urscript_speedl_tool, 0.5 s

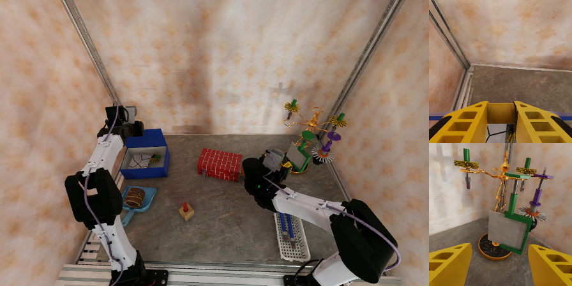R 251 578 452, 71 5 70, 70 -10 -70, 57. L -374 573 655, -5 56 83, 100 0 6, 24. Camera 823, -1 72 69, 100 1 0

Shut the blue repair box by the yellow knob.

speedl(in_tool([0.000, 0.000, 0.000, 0.00, 0.00, 0.00]), a=5) # right
rq_move(97) # right
speedl(in_tool([-0.015, -0.001, -0.013, -0.01, -0.03, 0.01]), a=5) # left
rq_move(204) # left
